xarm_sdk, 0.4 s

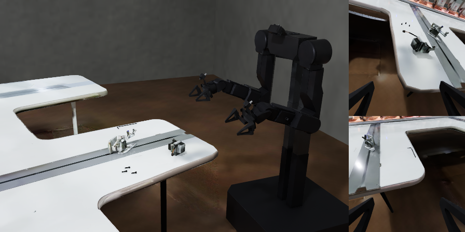R 555 -229 135, 93 0 -36, -1 -100 -3, 99. L 553 225 123, 93 0 -37, 11 -95 28, 99. Base. Camera 1386 1686 783, -33 -88 -34, -94 35 0
right.set_servo_cartesian([555.4, -229.1, 134.9, -175.8, -68.6, -4.2])
right.set_gripper_position(841)
left.set_servo_cartesian([553.0, 224.6, 122.9, 143.5, -62.5, 40.1])
left.set_gripper_position(840)
base.move(0.0, 0.0, 0.0)

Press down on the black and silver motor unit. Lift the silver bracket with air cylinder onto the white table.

left.set_servo_cartesian([552.5, 225.4, 122.2, 143.5, -62.3, 40.2])
left.set_gripper_position(846)
base.move(19.8, -3.1, 1.2)
